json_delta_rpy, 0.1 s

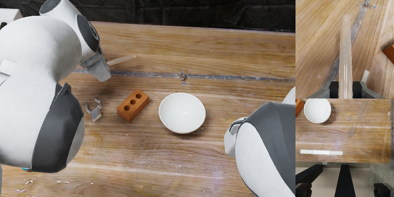R 330 -242 319, 0 0 -100, 2 -100 0, 78. L 738 155 79, 14 -35 -93, -92 -40 1, 15. Camera 111 -32 794, 57 4 -82, 7 -100 0

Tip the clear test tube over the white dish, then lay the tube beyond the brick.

{"left": {"position": {"x": 1.4, "y": 2.0, "z": -10.3}, "grip": 0.12}}
